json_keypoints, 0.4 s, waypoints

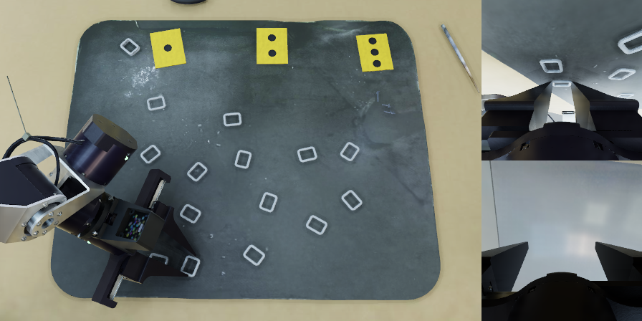R 233 -359 174, 98 -19 2, 19 97 -12, 88. L 114 71 18, -27 -66 -70, 93 -36 -2, 24. Camera -7 -5 706, 35 0 -94, -1 -100 -1
{"right": {"points": [115.1, -336.1, 171.4, 222.7, -411.2, 180.9, 243.1, -306.2, 167.5]}, "left": {"points": [145.8, 150.4, 101.9, 134.5, 63.4, 17.1, 93.3, 79.1, 18.0]}}

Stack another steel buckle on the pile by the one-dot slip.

{"left": {"points": [169.1, 167.9, 134.7, 178.9, 81.1, 50.2, 141.4, 85.0, 50.3]}}
